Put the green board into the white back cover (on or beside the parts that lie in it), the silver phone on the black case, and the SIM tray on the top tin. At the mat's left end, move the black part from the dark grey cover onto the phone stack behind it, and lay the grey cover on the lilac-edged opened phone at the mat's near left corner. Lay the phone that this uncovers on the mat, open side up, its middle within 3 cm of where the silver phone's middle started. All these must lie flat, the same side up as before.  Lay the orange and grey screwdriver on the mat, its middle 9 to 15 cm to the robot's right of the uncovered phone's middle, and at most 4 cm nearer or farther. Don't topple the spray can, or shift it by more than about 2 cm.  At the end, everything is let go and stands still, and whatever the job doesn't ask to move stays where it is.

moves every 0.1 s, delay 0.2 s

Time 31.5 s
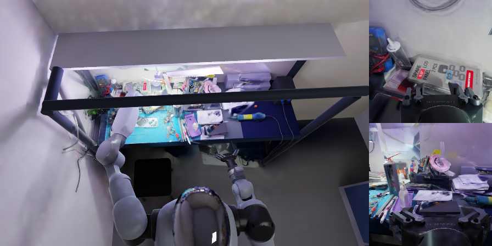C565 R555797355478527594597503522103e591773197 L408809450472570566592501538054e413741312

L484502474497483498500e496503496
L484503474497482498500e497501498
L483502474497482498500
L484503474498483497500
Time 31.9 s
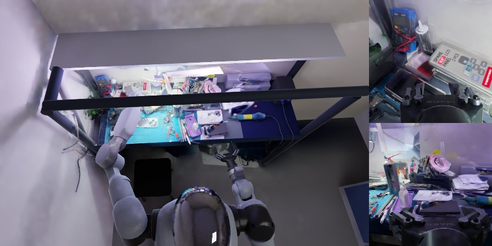C565 R555797355478527594597503522103e591773197 L401810438458574553579501561054e412744310

L485505474498483496500
L484505473498482496500
L483504473498482496500
L484506473498482496500
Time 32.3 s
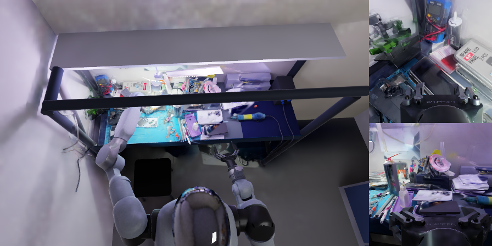C565 R555797355478527594597503522103e591773197 L394812426450578538560500580054e412746309

L485505475499483497500
L487505479499486497500
L490505483499489497500
L493502491500494498500
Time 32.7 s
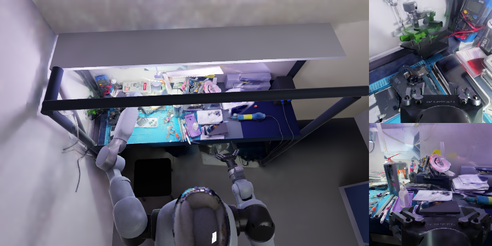C565 R555797355478527594597503522103e591773197 L389814416447581524540499592054e412747308

L493502492500495499500
L494502491500494499500
L495501492500494499500
L494501493500495499500
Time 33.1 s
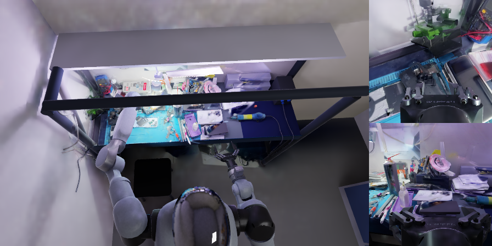C565 R555797355478527594597503522103e591773197 L386815412447582519531498595054e412747307

L494502493500495499500
L494502493500495499500
L495502493500496499500e495494500
L495501494500496499500e494493501
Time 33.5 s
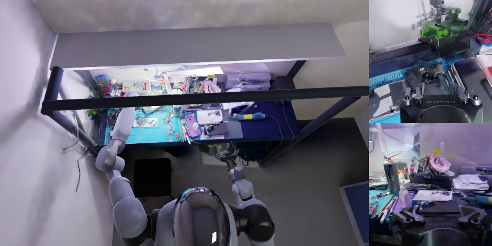C565 R555797355478527594597503522103e591773197 L385816409447583515525498597054e411747307

L495498498
L499498501
hold
hold
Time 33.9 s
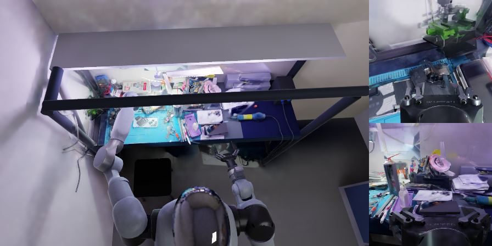C565 R555797355478527594597503522103e591773197 L384817407447584513521498598054e410746307

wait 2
L498501501
L496503501500501500500
L494505501
L492505500
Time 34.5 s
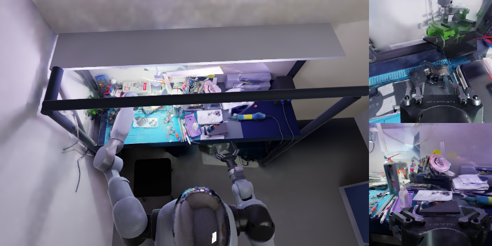C565 R555797355478527594597503522103e591773197 L383817408447584514522498598054e410746307

L491505499
L492505500
L493504500
L496505500e496494501
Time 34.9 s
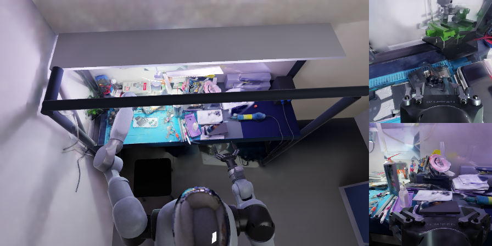C565 R555797355478527594597503522103e591773197 L381819408447584514522498597054e410746307

L499506500e497494501
L496504500
L496504499
L498503499
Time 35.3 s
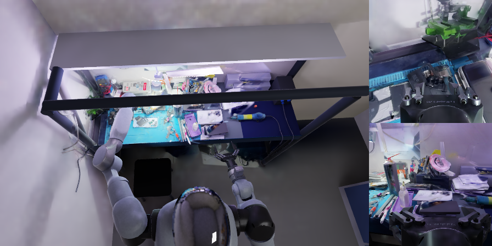C565 R555797355478527594597503522103e591773197 L380821408447584514522498597054e409745307

L499503500
L499504500
L500504500
L500504500
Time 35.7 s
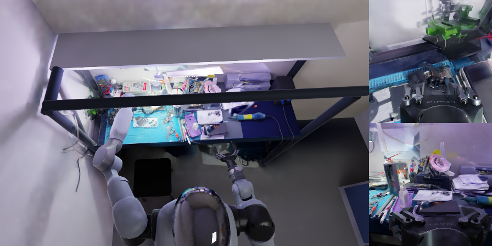C565 R555797355478527594597503522103e591773197 L380822408447584514522498598054e410745307

L500505499
L500500500
hold
hold
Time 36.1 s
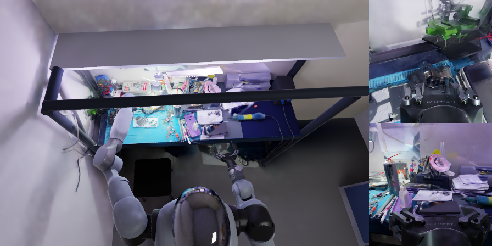C565 R555797355478527594597503522103e591773197 L379822408447584514522498598055e410745308

hold
L500501500500500500460
L500501500500500500460
L500501500500500500460
L500502499500500500460
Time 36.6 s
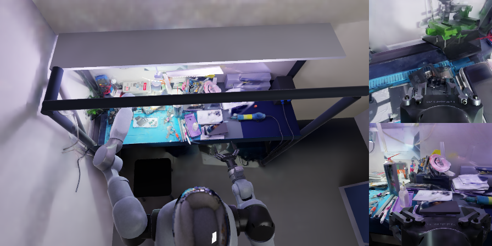C565 R555797355478527594597503522103e591773197 L379821408447584514522498598044e410745308

L500502499500500500460
hold
L500496499
L500490499
L500480500
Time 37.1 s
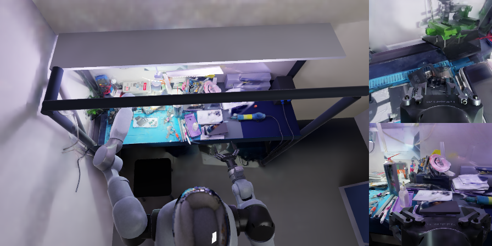C565 R555797355478527594597503522103e591773197 L380821408447584514522498597044e409744308

L499473502
L500480504
L500491503
L499497501
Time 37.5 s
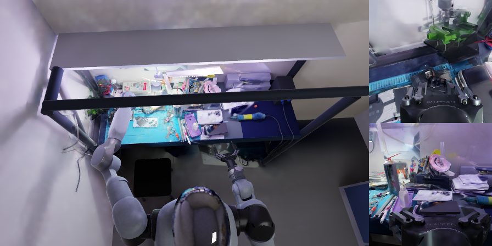C565 R555797355478527594597503522103e591773197 L380815408447584514522498598044e408743307

L499497501
L499497501
L499498501
L499498501
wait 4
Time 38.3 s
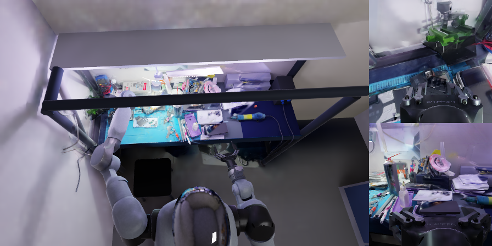C565 R555797355478527594597503522103e591773197 L380814408447584514522498598044e408742308

L506499508500504500490
L511499516499508500490
L519499525499512500490
L521500529499514500490
L514501520499510500490
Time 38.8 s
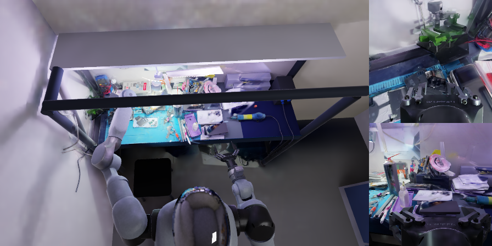C565 R555797355478527594597503522103e591773197 L383813414449584519532498595044e410741310

L511501516499508500490
L511501517499509500490
L514500518499509500490
L510500513499507500490
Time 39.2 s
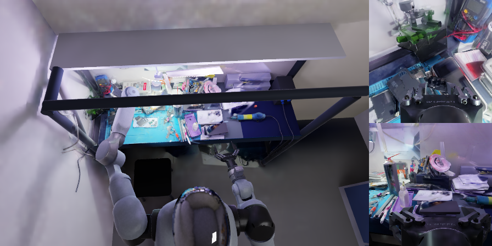C565 R555797355478527594597503522103e591773197 L389813423453584526546499589044e415739313

L505505509499504500490
L503508506499503500490
L504509504
L503507504500502501490
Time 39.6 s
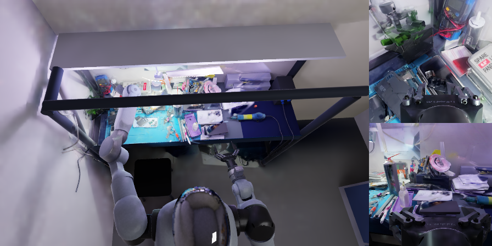C565 R555797355478527594597503522103e591773197 L392814428455585528553500585044e418738316

L504507504500503501490
L504507504
L504508503499502500490
L503506503
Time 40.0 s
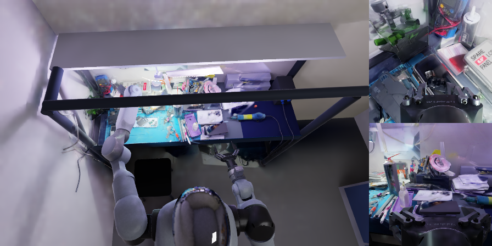C565 R555797355478527594597503522103e591773197 L393817430455584530556500583044e421737317

L501503501
hold
hold
hold
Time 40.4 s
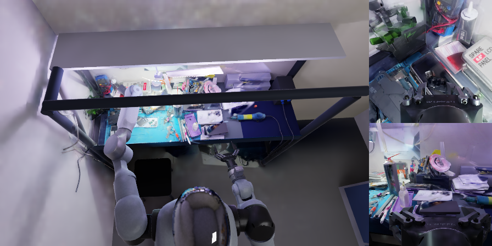C565 R555797355478527594597503522103e591773197 L393817430456585530556501583044e423737318

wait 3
L501501500500500500514
L501501500500500500513
L500501500500500500511
hold
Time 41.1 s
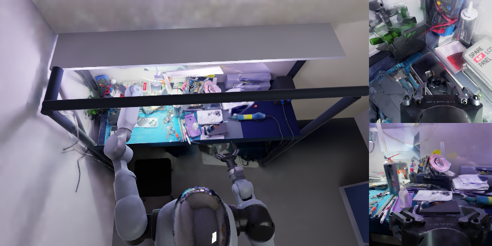C565 R555797355478527594597503522103e591773197 L394818431456584530557501582053e423737318

hold
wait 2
L500492498
L502483497
L505481495500493497523
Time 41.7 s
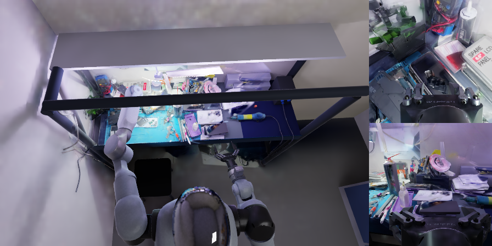C565 R555797355478527594597503522103e591773197 L394818430455585529556502583056e423737318

L508484492500486494523
L507492490499483493516
L504498488499483494500
L503501486499482494500
